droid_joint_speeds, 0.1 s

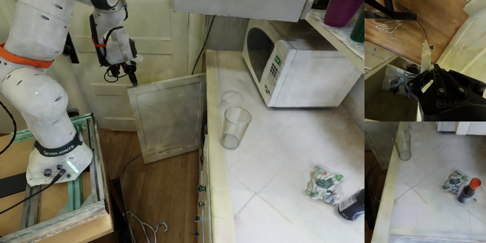R joints 32 38 20 -120 -43 154 85, 333 459 -138, 9 -1 -100, -3 100 -1, 0. Camera 211 -565 555, 27 66 -70, 92 -38 0

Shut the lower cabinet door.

[0.15, -0.33, -0.50, -0.52, -0.57, 0.26, 0.57, 1.00]
